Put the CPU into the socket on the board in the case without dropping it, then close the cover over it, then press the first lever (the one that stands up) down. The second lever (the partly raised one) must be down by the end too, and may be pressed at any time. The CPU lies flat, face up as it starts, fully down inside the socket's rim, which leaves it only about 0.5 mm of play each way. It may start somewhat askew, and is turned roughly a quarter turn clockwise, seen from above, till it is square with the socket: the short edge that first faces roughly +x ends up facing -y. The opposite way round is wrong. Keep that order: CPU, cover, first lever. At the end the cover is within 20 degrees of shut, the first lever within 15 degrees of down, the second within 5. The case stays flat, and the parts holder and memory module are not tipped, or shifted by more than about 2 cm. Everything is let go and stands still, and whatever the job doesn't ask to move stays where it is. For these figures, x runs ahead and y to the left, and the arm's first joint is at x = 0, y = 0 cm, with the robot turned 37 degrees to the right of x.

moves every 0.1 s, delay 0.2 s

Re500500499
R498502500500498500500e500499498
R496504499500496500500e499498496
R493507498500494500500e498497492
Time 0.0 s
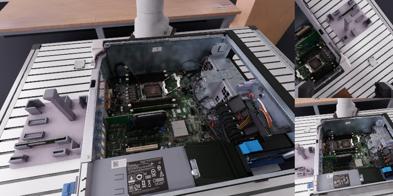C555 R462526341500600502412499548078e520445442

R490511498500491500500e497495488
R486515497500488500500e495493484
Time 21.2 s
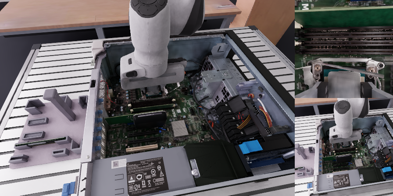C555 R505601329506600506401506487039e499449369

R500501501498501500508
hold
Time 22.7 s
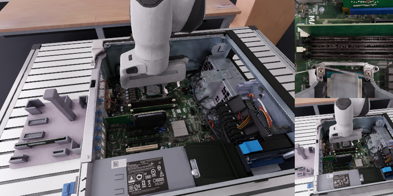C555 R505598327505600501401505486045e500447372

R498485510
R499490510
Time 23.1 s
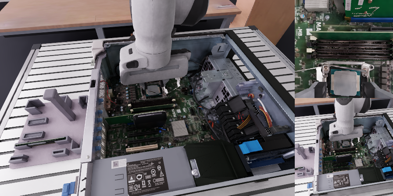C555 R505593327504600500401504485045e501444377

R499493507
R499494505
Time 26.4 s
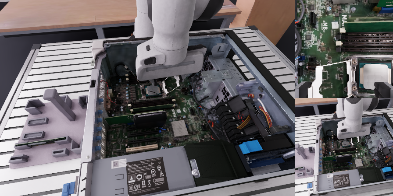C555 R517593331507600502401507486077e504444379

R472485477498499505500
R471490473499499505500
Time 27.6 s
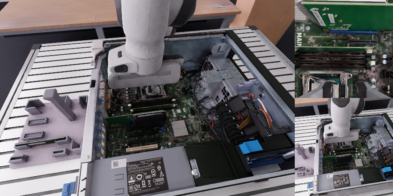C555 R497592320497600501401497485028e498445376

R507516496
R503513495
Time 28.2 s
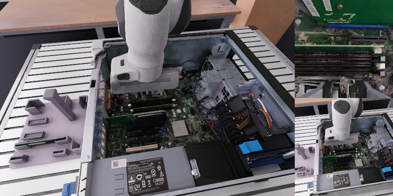C555 R497598321496600501401496485028e499449369

R503508496
R503506496
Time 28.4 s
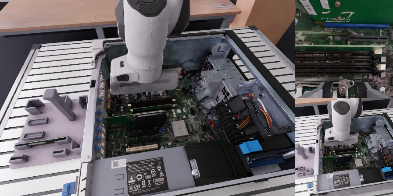C555 R497599321496600501401496486028e499449368

R503504495
R503502495
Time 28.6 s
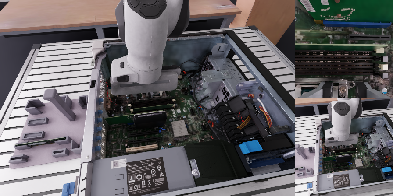C555 R497600321496600501401496486028e499450367

R503501495
R503501496
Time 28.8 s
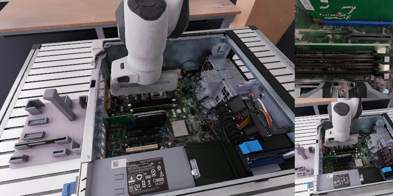C555 R497601321496600501401496486028e499450367

R502501498
hold
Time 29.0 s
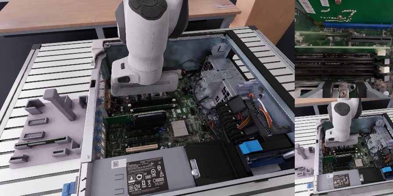C555 R497601320496600500401496486028e499451366

hold
hold
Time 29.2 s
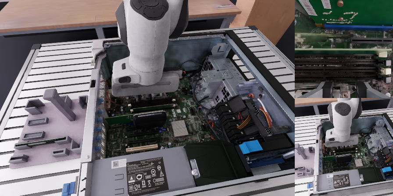C555 R498601320496600499401495486028e500451366

R499495501
R499491501501500500500
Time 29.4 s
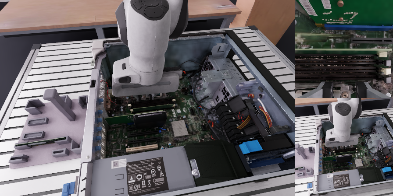C555 R498601320495600499401495486028e500451366

R498483505503500501540
R497476508504500501540
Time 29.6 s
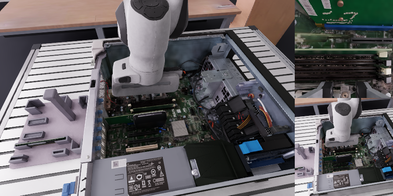C555 R498601320495600499401495486028e500451366

R495470516506500502535
R493467523506500502513
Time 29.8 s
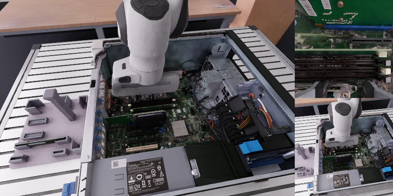C555 R498600320495600500401495486054e500450367

R492470532506500502505
R493474537505499501500
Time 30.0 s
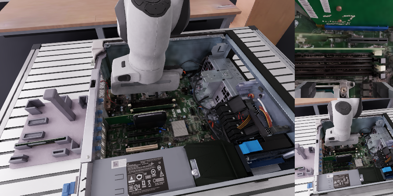C555 R497597321494600503401494487077e499448371

R494479535505499501500
R494483532504498500500
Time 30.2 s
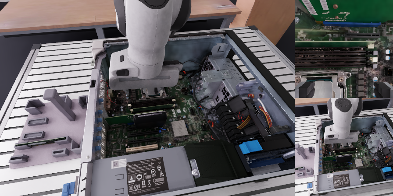C555 R496595323493600504401493487077e499446374

R494486528504498500500
R493488525504498500500
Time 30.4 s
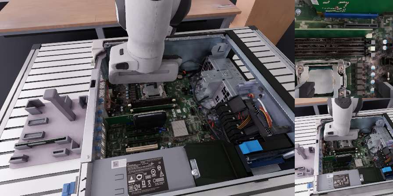C555 R496593327492600506401493488077e499444378

R493490523503498500500
R494490520503498500500
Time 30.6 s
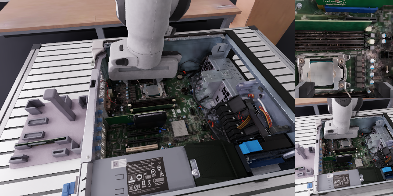C555 R495592329492599507401493488077e499443380

R494491519503497500500
R494491519502497500500
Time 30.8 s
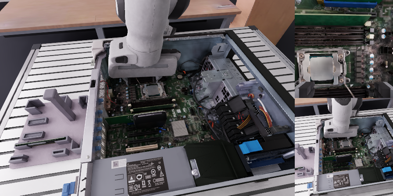C555 R495592331492599508401493488077e499443381

R493492519502497500500
R493492518502497501500
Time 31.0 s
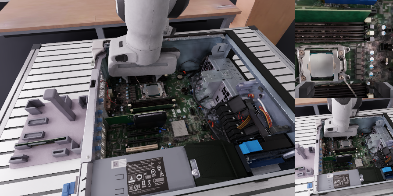C555 R495592333492599508401493488077e499442382

R494492515501497501500
R495492512
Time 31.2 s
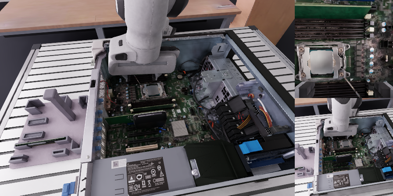C555 R495592334492599509401493488077e499442383

R496492510
R497493509
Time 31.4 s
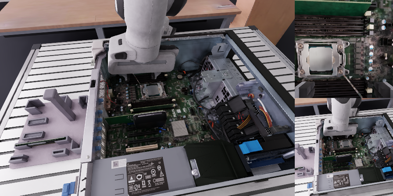C555 R494592335492599509401493486077e499442383

R497493509
R497493508
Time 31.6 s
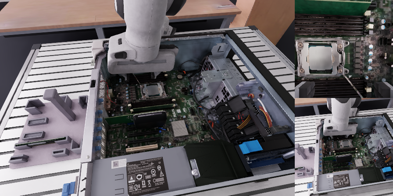C555 R494591335492599509401493486077e499442384

R498495506
R499496503
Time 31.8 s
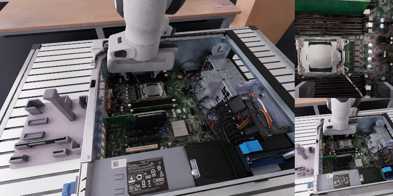C555 R494591336492599509401493486077e499441385

hold
hold
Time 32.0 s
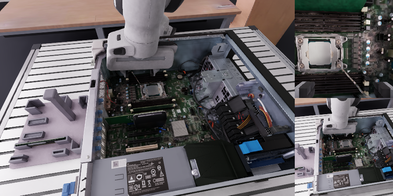C555 R493590337491599509401493487077e499441387

R501502499
R501502499
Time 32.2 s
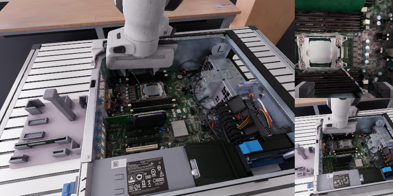C555 R493589338491599509401492486077e499440388

R500502499
R500502499
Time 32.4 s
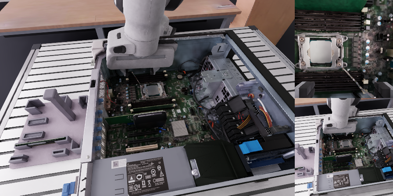C555 R493589338491599509401492485077e499440388

R500502499
R500502499
R500502499
R500502499
R506502501
R512501502501501499500
R521500503
R529499505
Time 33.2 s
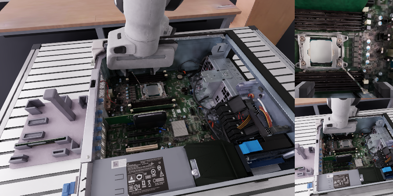C555 R494589338491599509401492485077e499440388

R535501506500501498500
R538502506
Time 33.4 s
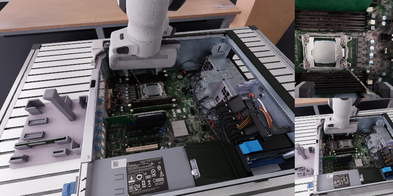C555 R496589338492599510401493485077e500440388

R538505505
R536508503499502498500
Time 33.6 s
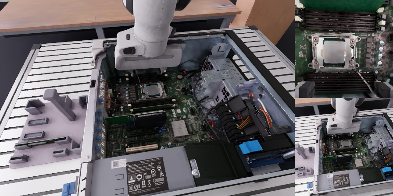C555 R501590338492599510401494484077e501440388

R532514502499503498500
R528518500499503498500
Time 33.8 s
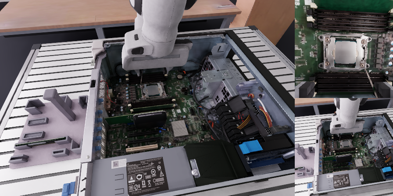C555 R506590339493599510402495483077e503441388

R522522499499504498500
R518524497499503498500
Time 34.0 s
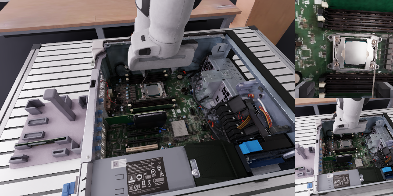C555 R510591340493599511402495483077e504441386

R512524495499503498500
R507523495
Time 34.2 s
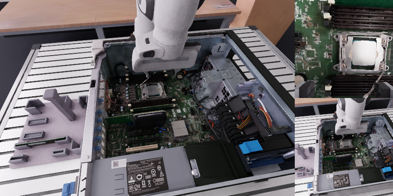C555 R513594340494599511401496484077e505442382

R504519494
R503516495
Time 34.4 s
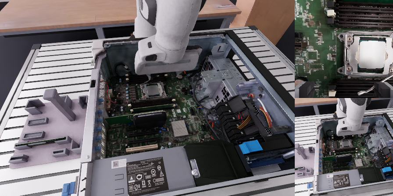C555 R514597340495599511401497484077e505444378

R504511495
R504507495
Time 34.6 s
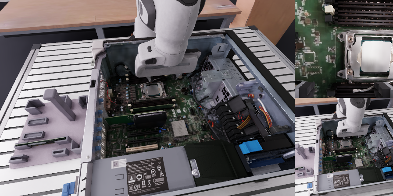C555 R514599340496599512401498485077e505446374

R504500496
R503493496
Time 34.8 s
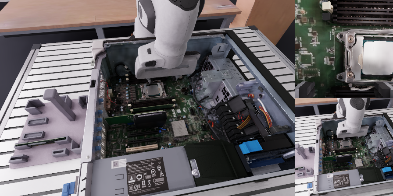C555 R514601340496599512401498485077e506447372

R500482494497501500500
R498472492496501499500
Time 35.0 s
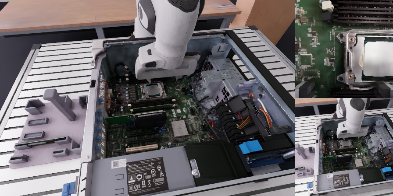C555 R514601340496599512401498485077e506447372

R491461490495502499500
R485453490495501499500
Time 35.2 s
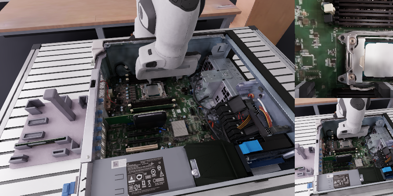C555 R515600339497599512401498485077e505447373

R481451492495501499500
R481452494495500499500
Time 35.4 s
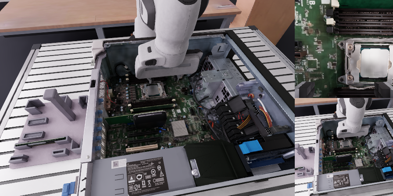C555 R514596337498599510401500486077e504444377

R486465499495500500500
R492477503496499500500
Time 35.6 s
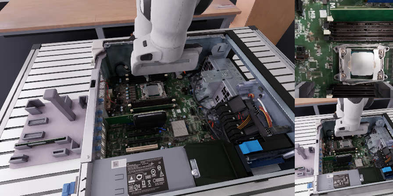C555 R512590335499600509401500487077e504441385

R496488506
R498494507
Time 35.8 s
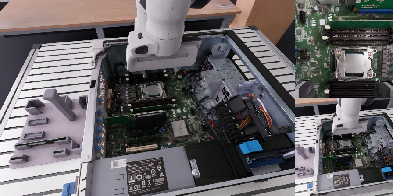C555 R510585333500600507401501487077e505439392

R499496505
R499496504
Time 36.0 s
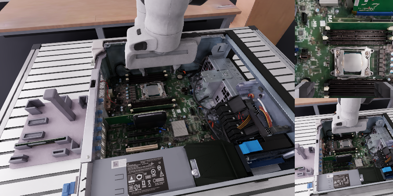C555 R509584334500600506401500486077e505439394

R500495502
R500496501
